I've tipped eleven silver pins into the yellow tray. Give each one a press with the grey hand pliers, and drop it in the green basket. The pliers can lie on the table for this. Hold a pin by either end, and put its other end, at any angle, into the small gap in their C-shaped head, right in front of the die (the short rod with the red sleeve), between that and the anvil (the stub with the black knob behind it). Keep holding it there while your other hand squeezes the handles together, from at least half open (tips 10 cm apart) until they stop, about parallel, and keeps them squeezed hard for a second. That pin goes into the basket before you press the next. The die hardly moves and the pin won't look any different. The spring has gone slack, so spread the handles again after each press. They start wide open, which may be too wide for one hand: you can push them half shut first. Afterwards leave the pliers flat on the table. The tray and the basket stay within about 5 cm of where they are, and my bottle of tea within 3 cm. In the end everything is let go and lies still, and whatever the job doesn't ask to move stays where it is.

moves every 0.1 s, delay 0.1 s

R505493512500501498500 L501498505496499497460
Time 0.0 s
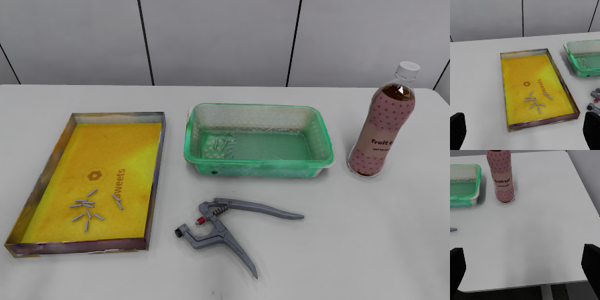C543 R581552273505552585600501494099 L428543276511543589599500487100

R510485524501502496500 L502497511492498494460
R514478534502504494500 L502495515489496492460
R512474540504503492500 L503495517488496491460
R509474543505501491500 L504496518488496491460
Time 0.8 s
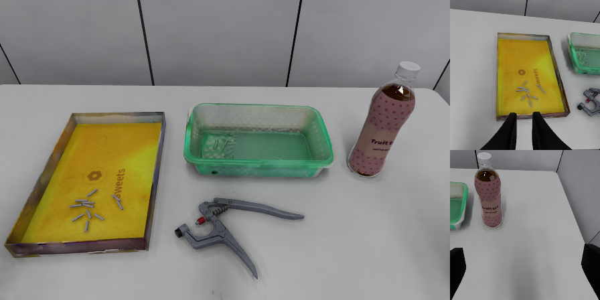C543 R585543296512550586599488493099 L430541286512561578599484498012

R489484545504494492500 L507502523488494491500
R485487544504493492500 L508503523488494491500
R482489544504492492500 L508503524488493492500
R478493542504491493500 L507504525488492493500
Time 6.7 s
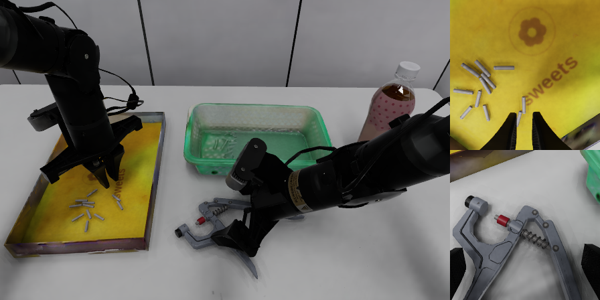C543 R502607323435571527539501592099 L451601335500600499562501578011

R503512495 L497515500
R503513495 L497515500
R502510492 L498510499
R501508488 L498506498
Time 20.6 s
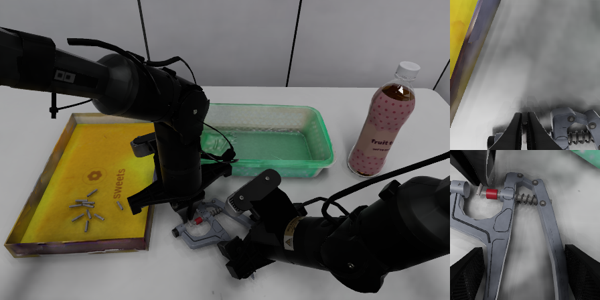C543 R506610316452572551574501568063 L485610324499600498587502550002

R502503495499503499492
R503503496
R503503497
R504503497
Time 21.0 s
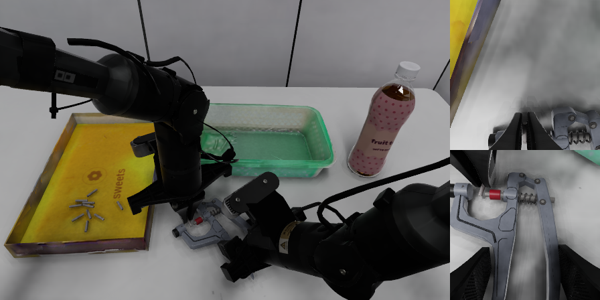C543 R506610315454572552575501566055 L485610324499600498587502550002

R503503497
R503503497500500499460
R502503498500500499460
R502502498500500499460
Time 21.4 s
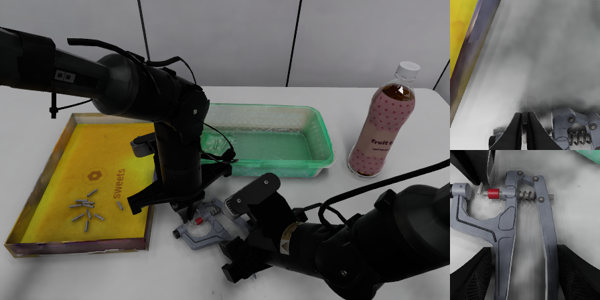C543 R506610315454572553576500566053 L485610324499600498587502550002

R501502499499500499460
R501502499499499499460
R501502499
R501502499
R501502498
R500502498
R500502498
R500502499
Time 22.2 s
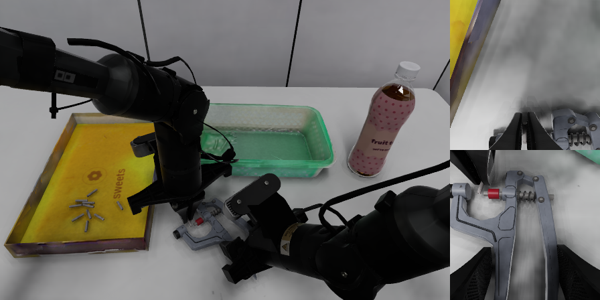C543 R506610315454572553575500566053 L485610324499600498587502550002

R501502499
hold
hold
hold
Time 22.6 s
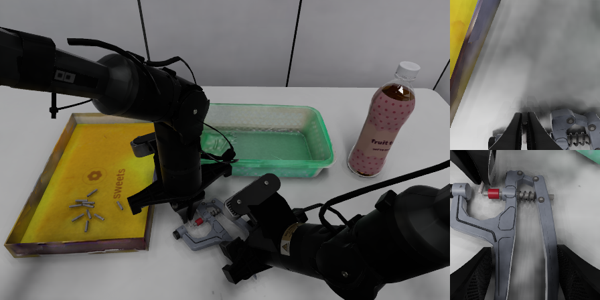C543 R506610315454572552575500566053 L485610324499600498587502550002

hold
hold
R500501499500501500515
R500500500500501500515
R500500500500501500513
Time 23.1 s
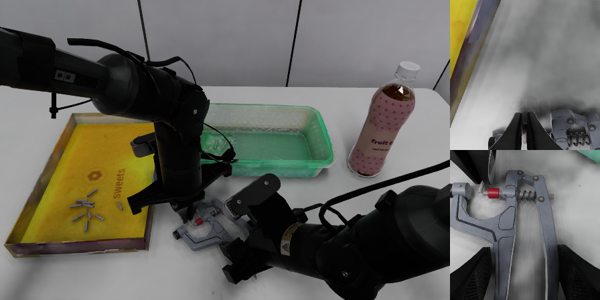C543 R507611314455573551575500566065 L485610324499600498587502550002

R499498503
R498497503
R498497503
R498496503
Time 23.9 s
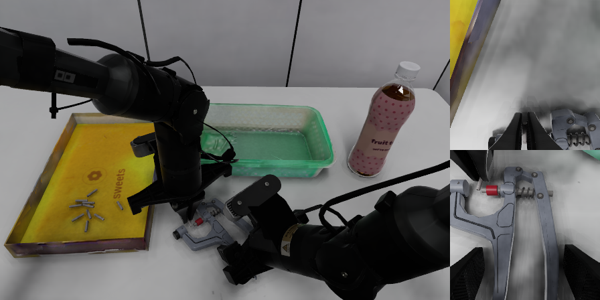C543 R506610314455572552576500565067 L485610324499600498587502550002

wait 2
R500493500 L501486504502501499499
R500487500 L503473507503500498499
R501485499 L505462511505500496499
R501486498 L505456514506500495499
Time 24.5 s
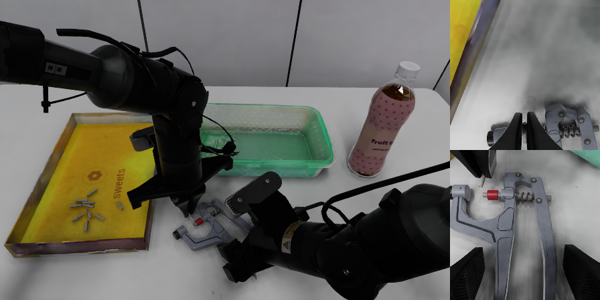C543 R506608315454572553576500565067 L486604326502600502587498550002

R501488497 L504457514506499496499
R502492496499501500500 L507468523506499496499
R503495495499503500500 L510479532506499496499
R504498494499505500500 L512486539507499496499
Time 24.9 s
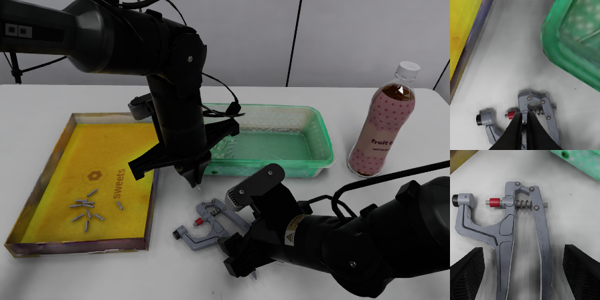C543 R507605314455571554576500564067 L490591333508599511586487550002

R503499495499504500500 L507495529504499498499
R502498497499503500460 L507501529503499498499
R501497499500502500460 L509503533503499498499
R501498499500502500460 L512504540505499497499
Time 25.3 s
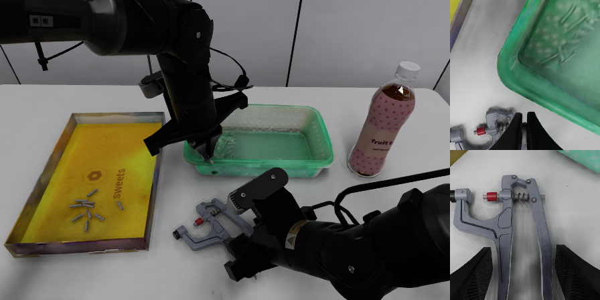C543 R508605313458572555579500561034 L494589343512598517584480550002

R500498499500502501473 L508504530503500498499
R500498499500502501486 L508509530504500497499
R500498499 L509514533504499497499
R501499499500502500500 L512517537505499496499
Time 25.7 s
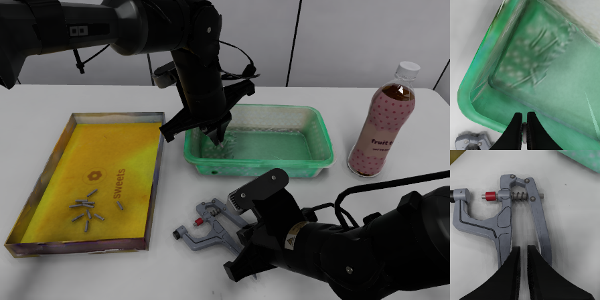C543 R508605313459573555580500560004 L498591353515596522583476550002

R502500499501503500500 L511526533505499496499
R502500498501503500500 L508534526504500497499
L504530518
R500506499 L502518511501500499514
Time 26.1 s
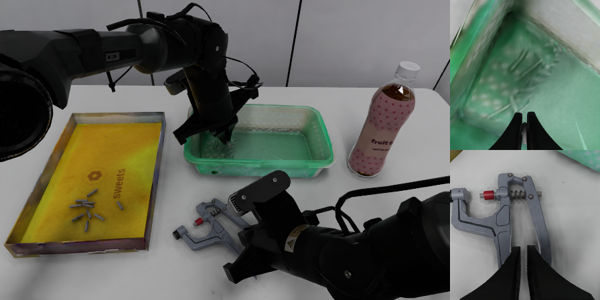C543 R509605312461572557582500557004 L501601361517595526582472550002

R500512500 L500506508501500499510
R500516500 L499490506501500499505
R500518499 L498481504
R500512499 L493472500499500500500
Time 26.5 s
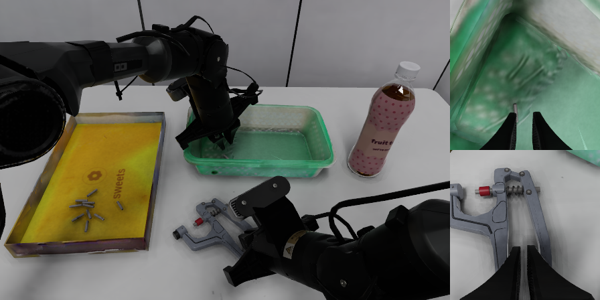C543 R509609313461572558582499557004 L501601362517595526582471550012

R500506499 L487466495497499502500
R502502501499497500500 L477471488495498502500
R505502502499495500500 L469480482494498503500
R507502503499493500500 L462491478493498503500
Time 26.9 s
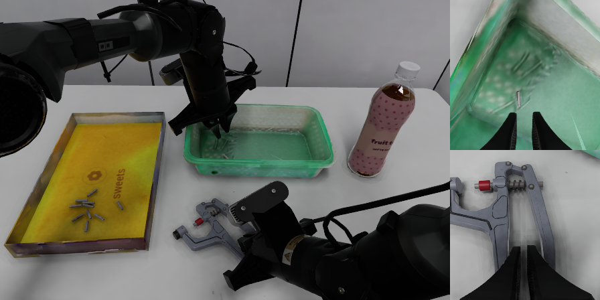C543 R509610313459572557581499559004 L496591359515596524582474551012

R508502503499492500500 L459498475493498503500
R505501502499494500500 L472500483495499502500
R506500503499494500524 L474499485496499501500
R507500503499493500524 L472499484496499501500
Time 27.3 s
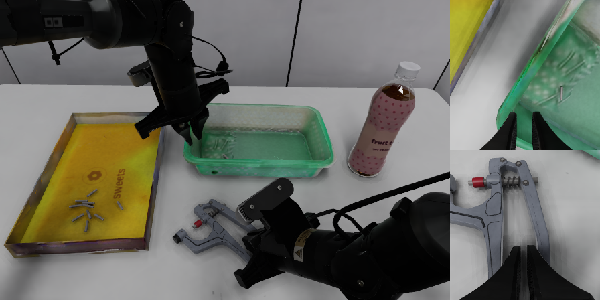C543 R510610314455572553576499565015 L485591352510598517582482555012

R506500502499495500513 L478499487497499501500
R504501500499497500515 L475499486497499501500
R502501500499499500514 L471498484497499501500
R502500501499501500507 L478499487
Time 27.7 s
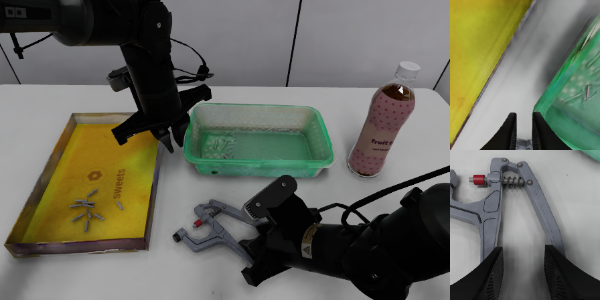C543 R512610314452572551573500569040 L476591345507599513582487556012

R502500500499501500515 L476499486497499501500
R502500500499500500515 L472499484496498501500
R502500500499500500508 L478499487497499501500
L475499486496499501500
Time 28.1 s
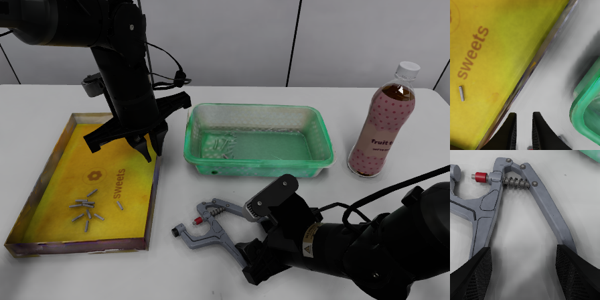C543 R512610315452572551573500568054 L468590340505599509581491558012

L471500483495498501500
L477500485496499501500
R500501500500500500493 L478504486496499501500
R500501500500500500493 L479507486496499501500
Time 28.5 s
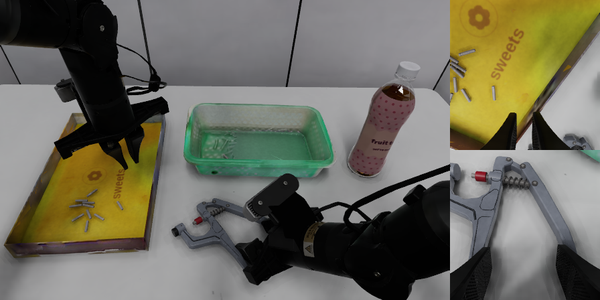C543 R512610314452572550573500569052 L460590336503600506580494559012

L482507487496499501500
R500497500 L486510492496498501500
R500495500 L491512496497499501500
R500494500 L494513498497499501500
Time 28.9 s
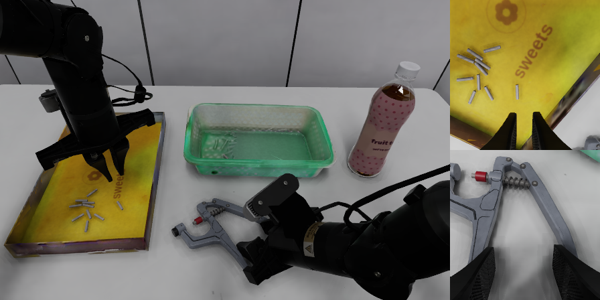C543 R512610314452572550573500569048 L456593332501600501580499560012

R500494500 L495514499497499501500
R500496500 L496512499
R500496500 L497511500
R500495500 L497512500
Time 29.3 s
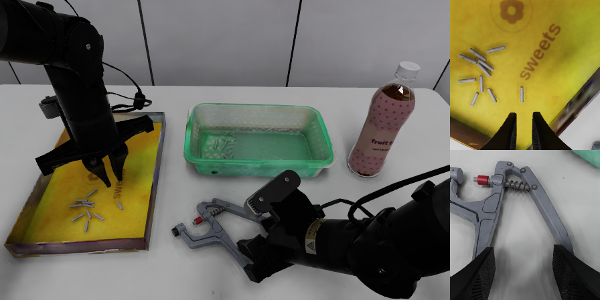C543 R512608314452572550573501569048 L455595331500600500580500561012

R500493501 L497513501
R500493501 L497514501
R499495501 L498512501
R499496501 L498509500
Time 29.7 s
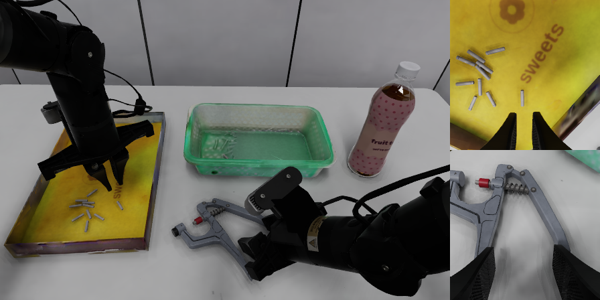C543 R512607314452572550573501568048 L455598331500600500579500561012

R498497501 L498506500
R498497502 L498505500
R498498502 L498505501
R498498502 L498505501
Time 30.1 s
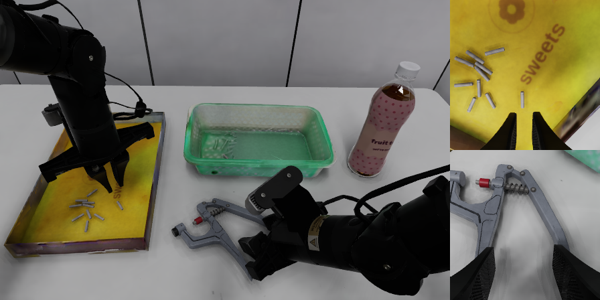C543 R513606314453573550573501568048 L455598331500600499579500561012

R498498502 L498504500
R498498502 L499502500
R498498502
R498498501
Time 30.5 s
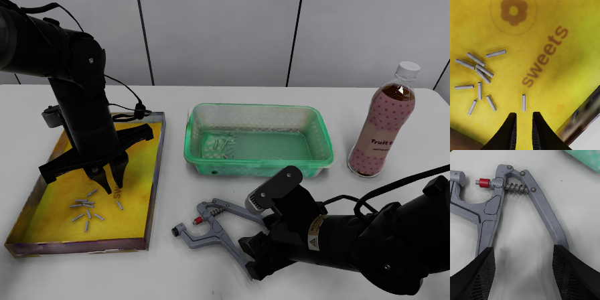C543 R512606314452572550573501568048 L454599331500600499579501561012

hold
hold
hold
hold
R497500502500498500540 L499509501
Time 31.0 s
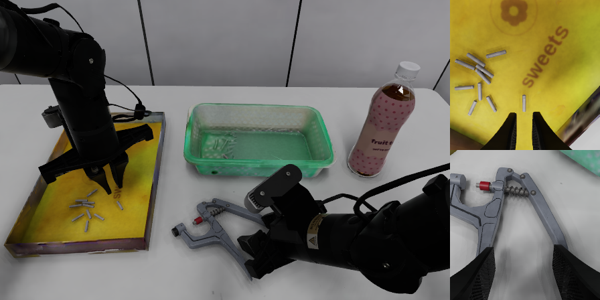C543 R512606314452572550573501568048 L454599331500600499579501561012

R494500504500496500540 L499518502
R492501505500495500537 L499522502
R492503505499494499517 L499522502
R496505503499496499506 L499513501
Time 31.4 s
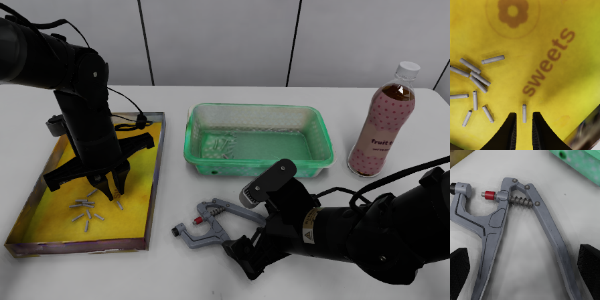C543 R509604316449571549570500572097 L454606332500600498579501561012

R496506503499496499500 L500509501
R495506503499495499500 L500507501
R496509503499496499500 L500507501
R499511501499498499500 L500507500
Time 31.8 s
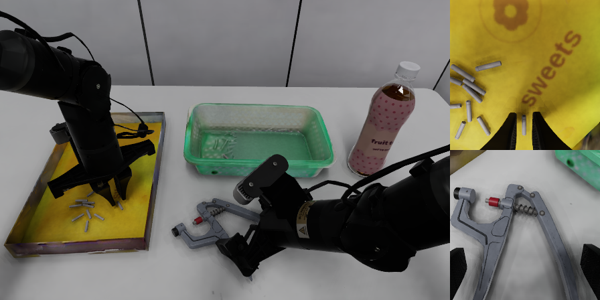C543 R507605318447571546566500575098 L454608332500600499579501561012

R501514499 L500505500
R501513500 L500505500
R500512500 L500503500
R501511500
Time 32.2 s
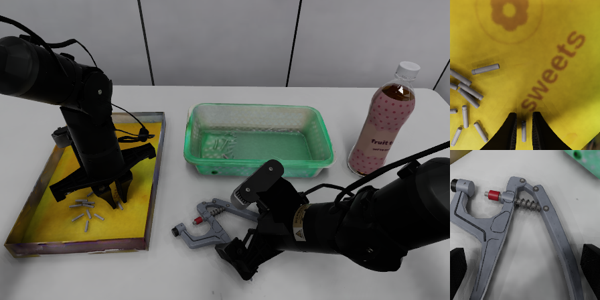C543 R507608317448572545565500576098 L454610332500600499579501561012

R501509500
R501506500
R502505500
R502504499
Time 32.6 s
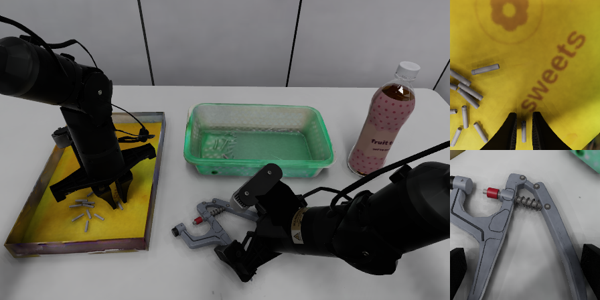C543 R507609317447572545565500576098 L454610332500600499579501561012

R502504499
R502504499
R502504499
R502503499
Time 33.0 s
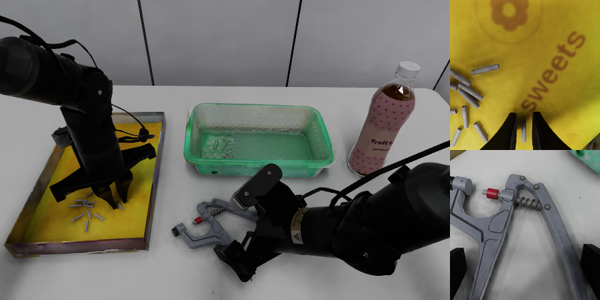C543 R507610318447571546565500576098 L454610332500600499579501561012

R502502499
R502501499
R501501499
hold
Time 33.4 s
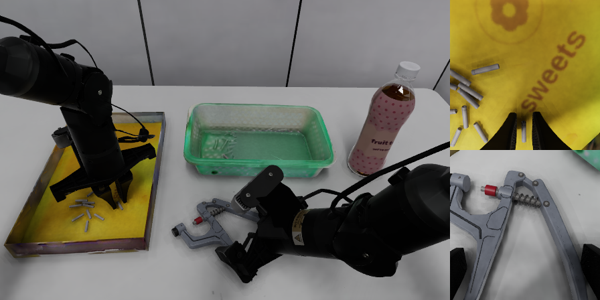C543 R508610317447572545566500575098 L454610332500600499579501561012

hold
hold
L500501500500500501489
L500501500499500501489
hold
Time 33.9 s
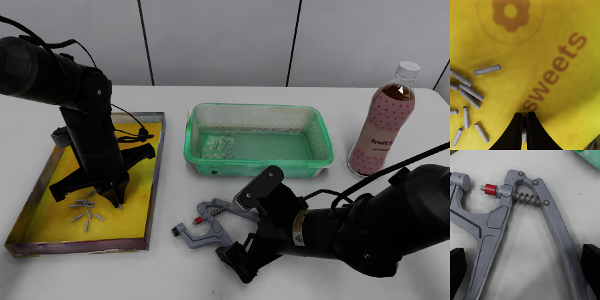C543 R508610317447572545566500575098 L454610332500600499579501561002

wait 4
L501494500
L501487500
L504479499500506500499
L508472498500511500499
L511466498500516500499
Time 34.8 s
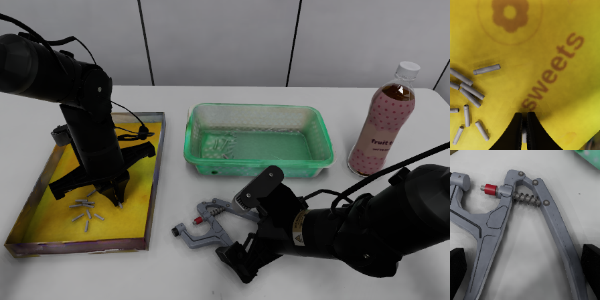C543 R508610317447572545566500575098 L454608332500600498581501559002

L513463498501518500499
L510472498500513500499
L506481498500508500499
L503487498500503500499
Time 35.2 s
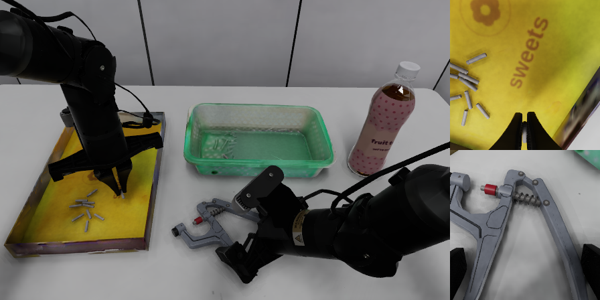C543 R508610317447572545566500575098 L457601332500600498589501546002

L502489498
L502489499
L502489499
L502491500
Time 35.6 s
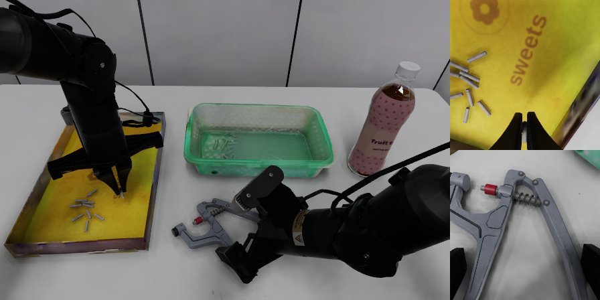C543 R508610317447572545566500575098 L457600331500600498589501545002

L501495500
L500498500
hold
hold
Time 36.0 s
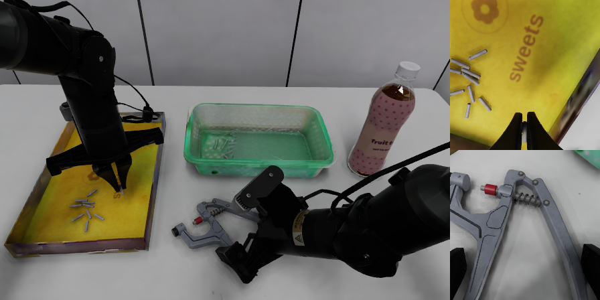C543 R508610317447572545566500575098 L457599331500600498589501545003

hold
L512499499
L525499498
L537499497
L541502496
L533505496
